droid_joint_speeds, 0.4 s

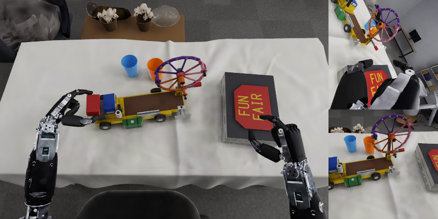R joints 10 -35 -11 -124 14 -5 3, 322 -283 201, 77 60 -22, 51 -38 77, 43, tips 28 8 145, 17 73 142, 2 26 75, -14 30 76, -32 34 79. L joints -20 29 5 -100 -9 24 -33, 421 201 139, 35 -89 -31, 94 32 14, 73, tips -16 0 142, -7 95 137, 6 33 70, 22 35 69, 39 39 69. Camera 112 -23 772, 42 0 -91, -1 -100 0

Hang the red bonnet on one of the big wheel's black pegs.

[0.00, 0.00, 0.00, 0.00, 0.00, 0.00, 0.00, 0.49, 0.000, 0.000, 0.000, 0.000, 0.000, 0.000, 0.000, 0.000, 0.000, 0.000, 0.000, 0.000, 0.000, 0.000, 0.000, 0.06, 0.09, -0.04, -0.24, -0.05, 0.01, -0.01, 0.74, 0.000, 0.000, 0.000, 0.000, 0.000, 0.000, 0.000, 0.000, 0.000, 0.000, 0.000, 0.000, 0.000, 0.000, 0.000]
